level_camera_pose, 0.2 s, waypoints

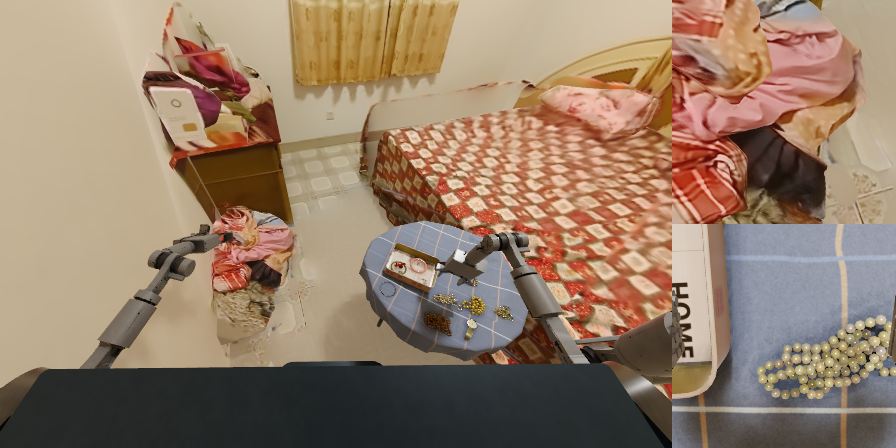R 449 813 412, 9 98 18, 87 1 -49, 67. L -448 717 548, -1 66 75, 100 -1 2, 81. Base. Camera 911, 1 76 64, 100 -1 0
R612703353509598518587501451067 L388679387499566575600499502081 B500500500

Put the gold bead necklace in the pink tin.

R624703346511598517582501443072
